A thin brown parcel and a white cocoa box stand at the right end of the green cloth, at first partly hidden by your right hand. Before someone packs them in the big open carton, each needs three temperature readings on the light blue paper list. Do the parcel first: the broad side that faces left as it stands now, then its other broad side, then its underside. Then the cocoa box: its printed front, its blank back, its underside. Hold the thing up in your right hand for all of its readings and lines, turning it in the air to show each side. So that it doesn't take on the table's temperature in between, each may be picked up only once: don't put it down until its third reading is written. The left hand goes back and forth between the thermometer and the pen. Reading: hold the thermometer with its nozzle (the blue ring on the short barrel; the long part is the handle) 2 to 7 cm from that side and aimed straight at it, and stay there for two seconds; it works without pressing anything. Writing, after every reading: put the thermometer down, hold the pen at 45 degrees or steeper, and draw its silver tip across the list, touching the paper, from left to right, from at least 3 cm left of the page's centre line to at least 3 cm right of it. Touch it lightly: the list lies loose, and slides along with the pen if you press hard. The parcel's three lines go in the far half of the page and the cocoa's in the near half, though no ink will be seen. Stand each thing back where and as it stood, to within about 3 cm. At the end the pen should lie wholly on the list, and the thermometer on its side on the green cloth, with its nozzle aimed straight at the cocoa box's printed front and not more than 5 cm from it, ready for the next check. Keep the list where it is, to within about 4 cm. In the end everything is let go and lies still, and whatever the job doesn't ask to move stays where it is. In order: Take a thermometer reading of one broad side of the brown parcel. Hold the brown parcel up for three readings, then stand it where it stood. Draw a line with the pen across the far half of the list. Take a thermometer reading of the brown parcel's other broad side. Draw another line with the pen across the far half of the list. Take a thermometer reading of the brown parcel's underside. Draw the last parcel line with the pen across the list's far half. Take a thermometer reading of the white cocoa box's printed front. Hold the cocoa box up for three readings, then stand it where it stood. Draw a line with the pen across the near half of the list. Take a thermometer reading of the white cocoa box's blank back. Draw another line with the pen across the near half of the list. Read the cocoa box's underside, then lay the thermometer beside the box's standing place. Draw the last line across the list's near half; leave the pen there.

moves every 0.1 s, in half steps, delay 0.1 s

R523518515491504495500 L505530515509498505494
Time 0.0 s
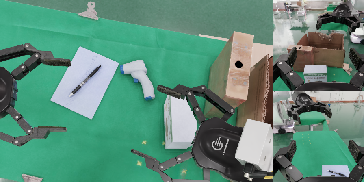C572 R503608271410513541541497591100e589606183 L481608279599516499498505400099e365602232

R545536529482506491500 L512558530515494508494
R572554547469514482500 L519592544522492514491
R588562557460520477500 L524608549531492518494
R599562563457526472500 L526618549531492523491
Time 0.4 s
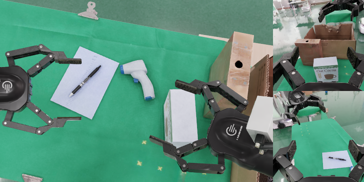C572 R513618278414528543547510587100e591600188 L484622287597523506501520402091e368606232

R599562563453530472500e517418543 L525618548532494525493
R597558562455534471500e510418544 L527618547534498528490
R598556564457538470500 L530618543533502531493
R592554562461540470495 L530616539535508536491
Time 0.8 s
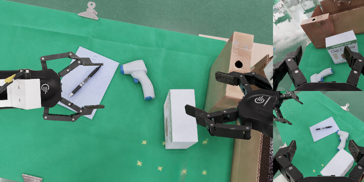C572 R533632290433559545570528566100e593585197 L488647297591539516498542410081e373611232

R586554558460542468495 L531618536537512540494
R581552556463544469500 L532618533540516541491
R575550555467546469500e463434574 L533618531540520541493
R571554550471548467500e454440574 L532616529542522542490
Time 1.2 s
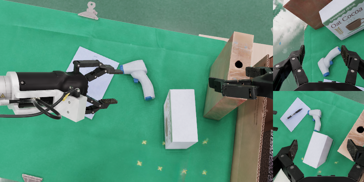C572 R551644301463583541592527529095e588574211 L494672304578558521474561425071e382615238

R569552551474550466500 L531618532545522543493
R554554547477548467500 L534618533545522543491
R542558542479548466500 L535614536547520542494
R519550531489528477500 L536608538548520543491
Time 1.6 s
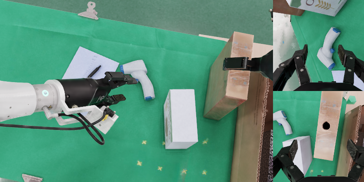C572 R565656310498595531599507486095e576566226 L499697312562572532444568453060e396620241

R500542522497506490500 L537608535546520544493
R503528505 L538574528527512529491
R504514498 L534546519511506513493e554496516
Re496488502 L519516517e520488519
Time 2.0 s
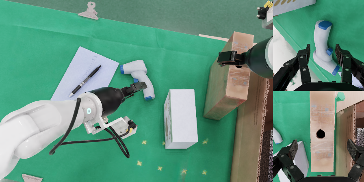C572 R566663314507596528598499478095e568567233 L505716318547577544424560476050e412627239

Re496488502 L506500508
hold
hold
hold
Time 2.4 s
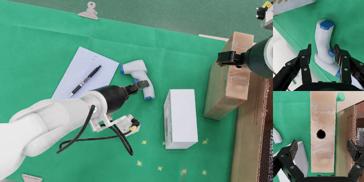C572 R566664314507596527598499479095e567566233 L506717320546576545423560477047e415626242

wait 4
R502518504 L509512505
R502536508 L516524510
R503554505497500499487 L520530510
R501558506497500499487 L521528512
R501546506499500498479 L515518508e520488515
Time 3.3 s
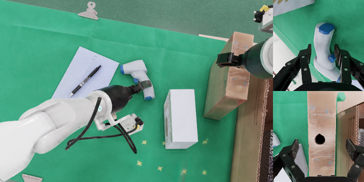C572 R567670316507596527597499478088e566569234 L509722322546577545423560477047e419625242

R499534503500500500486 L510508506e509488514
R500518500500500500492 L505506506500500500490
R499508498 L503508505500500500490
R500504500500498500460 L503506501500500500460
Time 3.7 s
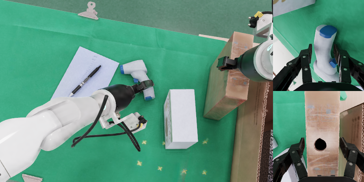C572 R567676316508596527597499477071e565573235 L511724323546577545423560477042e422624244

R500502500500498500460 L500502500500500500461
R499504498498500501460 L498502501500500500463
R499504498498500501460 L498502501500500500463
R496504497500500500460 L498502501500500500463
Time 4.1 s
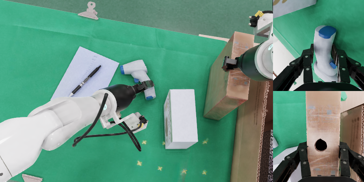C572 R567675317507596527598499478047e565573235 L512724323547576545424560477037e423624244

R498504496499500498460
R499504498499498498460
R499482498 L497496499
R499460498 L497488499
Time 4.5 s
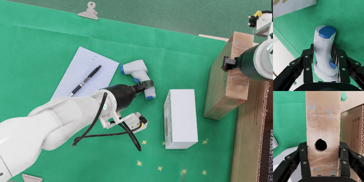C572 R567675316508596527597499478046e565572235 L512724323547576545424560477037e423623245

R487438504501472497490 L498474501504506505490
R473430509503444496490 L497464504508512507490e478478524
R448446512505424496490 L496464500513524514490e474468533
R432466515508414494490 L491472495518534518490
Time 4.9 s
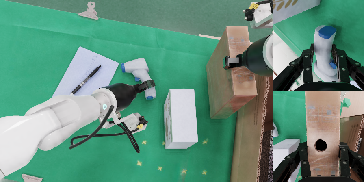C572 R564665316503596528600495508046e566567235 L512719322547577544420558484037e420621247

R417478521514412493490 L490480489519538520490
R417478527518412491490 L492482488519538520490
R420478532523414487490 L494482487520538519490
R421478538528416484490 L493482486520538519490
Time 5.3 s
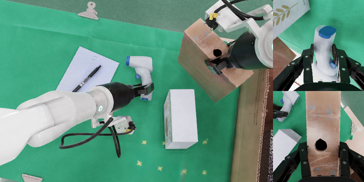C572 R549660320489593535572483567046e567567234 L511715319547578542412545516037e415615252

R420478541531414481490 L490484485519538517490
R424478541532418478490 L492484484519538517490
R421480538532420475490 L492484484517536516490
R416482537532418474490 L494484483516534514490
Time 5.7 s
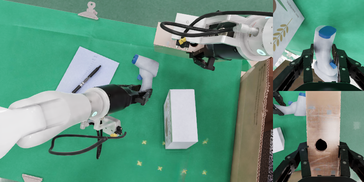C572 R535657328479587544514458590046e567570234 L510712315548578539416529546037e412610256

R410494526531416472490 L495484489514526511490
R404502518529418473490 L495486489511520508490
R400514500522424476490 L497486493507514505490
R400522491517434481490 L494490496506510504490
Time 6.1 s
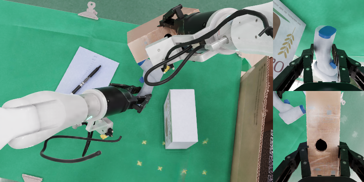C572 R519657332469583546452444568046e562572237 L509709312549579537424518563037e410606258

R420520486510454488490 L497494499504504503490
R442514486504472494490
R471504496501488497490 L502496504
R485498501 L505496502
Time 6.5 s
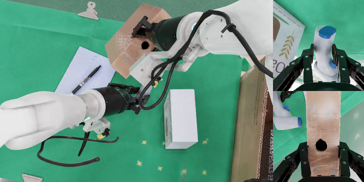C572 R506661330463584541429447546046e556574240 L508709312549579537426515565037e409605259

R495496503 L503496501
R495494503 L503496501
R493494503 L503496501
R493494503
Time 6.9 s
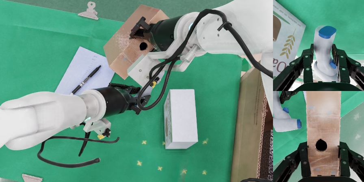C572 R506661330463584540429447546046e555574241 L509708312549579537426516565037e409605259

R493494503
R495494503
R495494503
R495494503
R495494503
R495494503
R495494503
R495494503
R496496502
R498498501
hold
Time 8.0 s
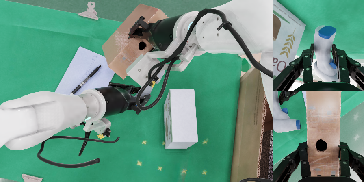C572 R505661330463584540429446546047e555574241 L509708312549579537426516565037e409605259

hold
hold
hold
hold
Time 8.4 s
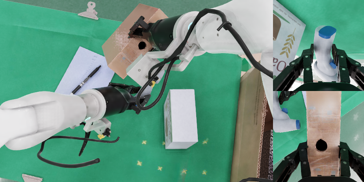C572 R505660330463584541429446546047e555574241 L509708312549579537426516565037e409605259

hold
hold
hold
hold
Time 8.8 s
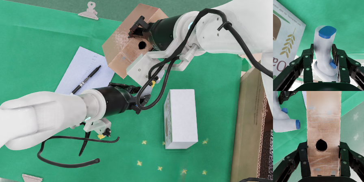C572 R505660330463584541429446546047e555574241 L509708312549579537426516565037e409605259

hold
hold
hold
hold
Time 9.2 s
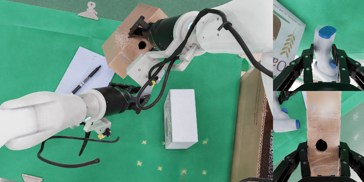C572 R505660330463584541429446546047e555574241 L509708312549579537426516565037e409605259

hold
hold
hold
hold
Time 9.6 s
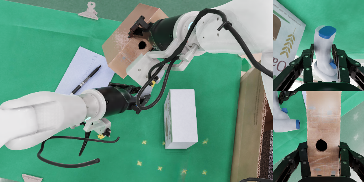C572 R505660330463584541429446546047e555574241 L509708312549579537426516565037e409605259

hold
L491504491496500497490
L482508482494500496490
L461514461486500494490
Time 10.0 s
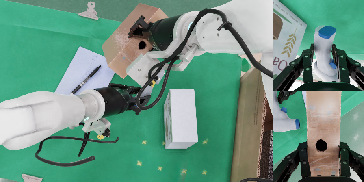C572 R505660330463584541429446546047e555574241 L508708311550579536426518565037e407604258

L451516444480500490490
R513498496501500497490 L440514440472496489490
R527494491499500494490 L443510441470496488490
R552494488498500483490 L446508444465494488490
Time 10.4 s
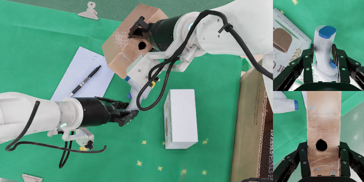C572 R506660329463584540429447546047e556574240 L499711299556580523429532563037e396602257

R565490486498502479490 L443514441461492488490
R550490489500500482490 L448522439455490486490e474542464
R537492493499500489490 L452530439455490486490e500550469
R521496497 L475532459467494492490
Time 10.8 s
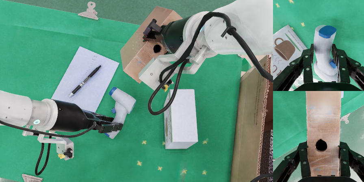C572 R515659327473588540424455547047e558570239 L487716288561579505430551551037e391604253

R512498501 L497532475478498495490
R505500502 L511524486488500495490
R504500500 L508520489494498496490
L505514493
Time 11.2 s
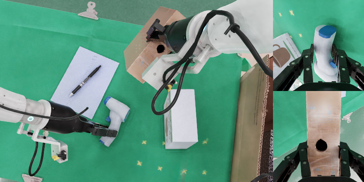C572 R516658327474588540424456547047e558569239 L484722284564577496431559542037e397610252

R504500500 L505510497
R504500500 L507504497500500500514
R504500500 L506500495
R504500500 L500500496
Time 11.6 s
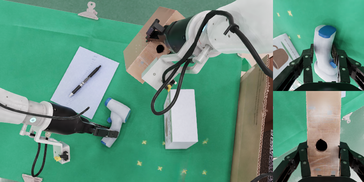C572 R516658327474588540424456547047e558569239 L485724284564577497431559542042e399612251

R504500500 L495502498498502501493
R504500500 L496504497498502501490
R504498500 L500502496500500500493
L502500495
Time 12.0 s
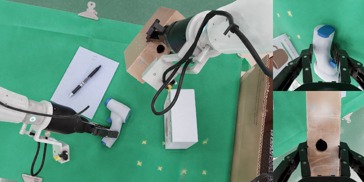C572 R516658327474588539423456547047e558569239 L485724284564577496431559542040e400612252

L498502496
hold
hold
L495498498500500500507
L492496497500500500507
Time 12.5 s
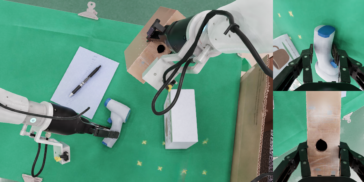C572 R517658327474588539423456547047e558569239 L485724284564576496432560542040e398611251

L476478501498500501505
L463460502
L442448532512504516500
L425446556526508530500
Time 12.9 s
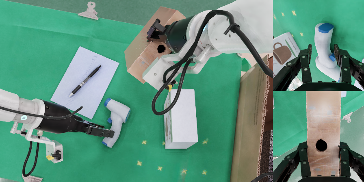C572 R517658327474588539423456547047e558569239 L480718285562578496430558542046e393606252

L427454589534514537500
Re505490497 L428472599531516541500
Re505490497 L442484604529518541491
L448494603527516542491e568464540
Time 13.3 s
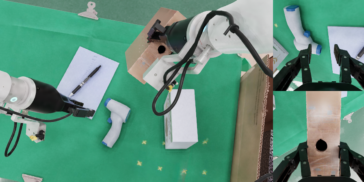C572 R517658326475588539423457547047e558568239 L465710302540591510422528556045e391590259

R497498504 L456516597525516541487e591488536
L462532592521516543491
L482536555512512530492
L504532522507508514500
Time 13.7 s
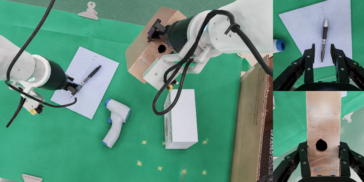C572 R517658327474588539423457547047e558568239 L456714322514596522425496566031e407587266

L499524503501502506500
L499510498
hold
hold
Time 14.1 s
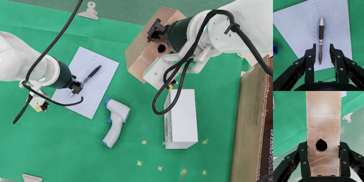C572 R517658327474588540423457547047e558568239 L456718324510597524426492567028e414589266

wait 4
L501514502
L503530505
L506540504
L509540505
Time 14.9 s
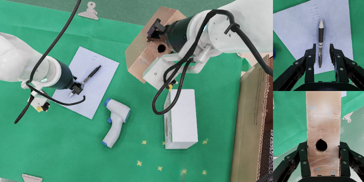C572 R517658327474588540423457547047e558568239 L456722324510597523427491567028e416592265

L508526503
L505514502
L504504503502502499472
L501502502500500500472
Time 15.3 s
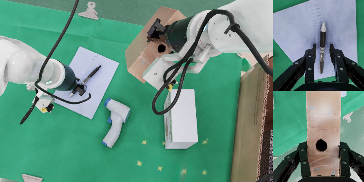C572 R517658327474588540423457547047e558568239 L457726325510597523427492567023e420596264

L496486502500498500483
L499470498500498500490
L491466486497470499490
L482468473493440499490
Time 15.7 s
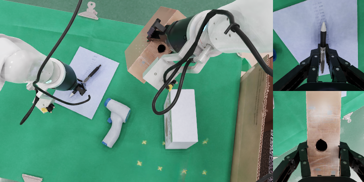C572 R517658327474588540423457547047e558568239 L458723324510597523422493563010e419593265

L481478451493436499490
L478484446496436500490
L471494436496432502490e482500500
L473496435498432501490e487510495
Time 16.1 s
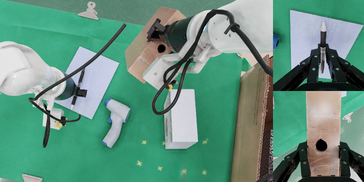C572 R517658327474588540423457547047e558568239 L454719314501598521402497517010e416588267

L474502433500432500490
L472506434501432502490
L476510436503434501490
L481512438504434500490
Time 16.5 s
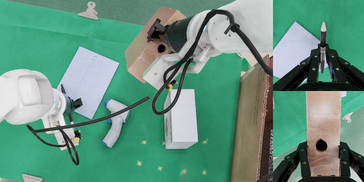C572 R517658327474588540423457547047e558568239 L448719300490598518407498463010e415591266

L485518447505438502490
L487522455505442502490
L496524473503462501490e517538485
L496524491503480501490e513534485
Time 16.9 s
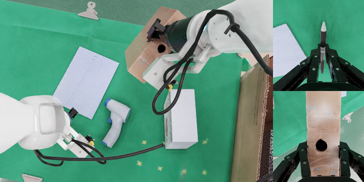C572 R517658327474588540423457547047e558568239 L445723289482597515432499426010e418596264

L497518499503490501490
L499514498
L501508502500500500516
L501504502500500500516
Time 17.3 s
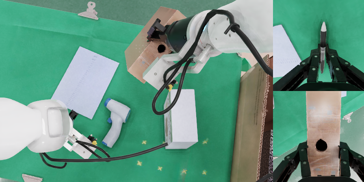C572 R517658327474588540423457547047e558568239 L445727288481597515437500422011e420600262

L501500502500500500513
hold
hold
hold
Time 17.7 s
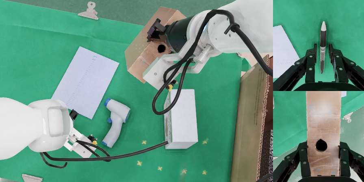C572 R517658327474588540423457547047e558568239 L445727288481597515437499422025e419600262

hold
L504482498497500495500
L506462495495500489500
L496466502483500475500
L487478506472502460500
L476484514472494456500
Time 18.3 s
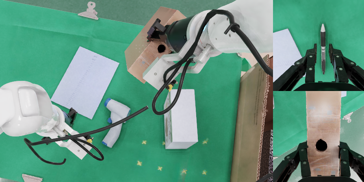C572 R517658327474588540423457547047e558568239 L447722287494600505434500425025e410596263

L480486514472490456500
L487490506478490468500
L495490503482492477500
L499494498490496489500
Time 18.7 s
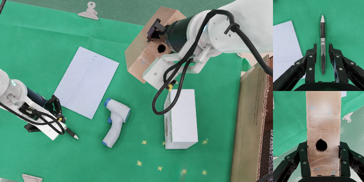C572 R517658327474588540423457547047e558568239 L443719290520597489435505424025e397595260

L505498496496496497500
L505500496
hold
hold
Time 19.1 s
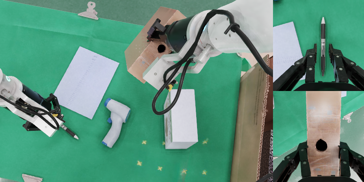C572 R517658327474588540423457547047e558568239 L443719289523596487436505423025e399596261

hold
L501516497501500497500
L506530495500498496500
L506538490499498494500
L512538492499500494500
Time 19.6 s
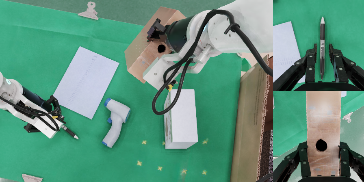C572 R517658327474588540423457547047e558568239 L444723289525596487437506423025e399598260

L509526496
L510512497501498497500
L506504499501498497475e494504496
L499502498500500500475
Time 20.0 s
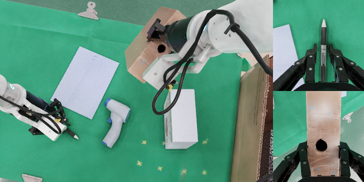C572 R517658327474588540423457547047e558568239 L445727288528595488437508422020e400601258

L499478507509508500485
L503454514517516498490
L504444563537538498490
L507448606555554498490
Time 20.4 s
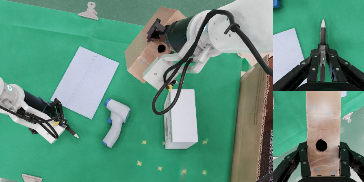C572 R517658327474588540423457547047e558568239 L447721291528596494430516430010e393598257

L518454625559554502490
L516462624554548507490
L521466625552550510490
L521470625552548515490
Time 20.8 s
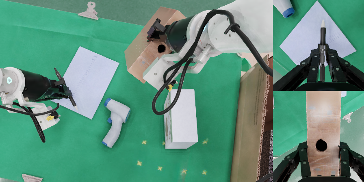C572 R517658327474588540423457547047e558568239 L450712316528594521410534472010e388594257

L525476624553546518490
L527480625553548523490
L526492618554550529490
L526500614556548533490
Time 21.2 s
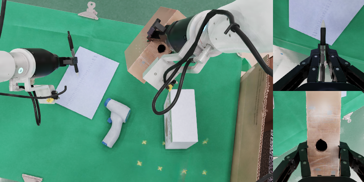C572 R517658327474588540423457547047e558568239 L454707342527584547404521517010e392596258

L519516566542534526490
L510526526524522517490e520548481
L503518507511510508490
L502504504
